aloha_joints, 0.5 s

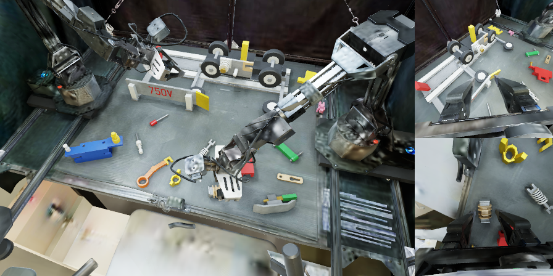R joints 36 17 20 -7 38 20, -248 -108 27, -10 24 -97, 93 36 -1, 49. L joints -17 -11 41 68 51 -104, 49 95 181, 57 -59 -57, -72 -70 0, 46. Camera -563 -161 708, 57 15 -81, 25 -97 -1
[-0.289, -0.195, 0.722, 1.185, 0.885, -1.808, 0.77, 0.620, 0.294, 0.341, -0.119, 0.662, 0.349, 0.82]

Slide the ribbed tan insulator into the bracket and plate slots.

[-0.289, -0.195, 0.722, 1.185, 0.885, -1.808, 0.76, 0.622, 0.292, 0.335, -0.118, 0.665, 0.353, 0.33]
